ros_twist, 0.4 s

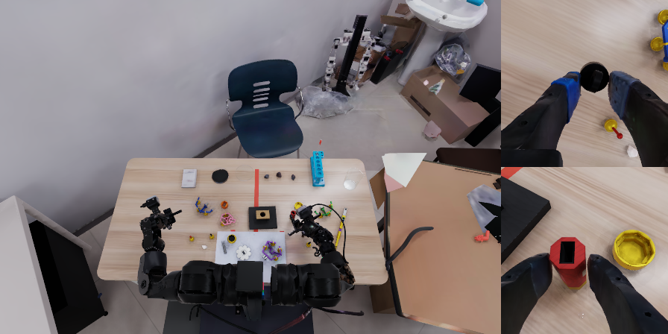R 362 -153 52, 72 48 -50, 56 -83 0, 22. L 320 376 115, 50 1 -87, 37 -91 20, 20. Camera -139 9 1249, 53 2 -85, 1 -100 -2

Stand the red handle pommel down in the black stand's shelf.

right_twist: {linear: {x: 0.000, y: -0.001, z: -0.001}, angular: {x: 0.00, y: 0.01, z: -0.01}}
right_gripper: {position: 0.000}
left_twist: {linear: {x: 0.000, y: 0.000, z: 0.000}, angular: {x: 0.00, y: 0.00, z: 0.00}}
left_gripper: {position: 0.000}
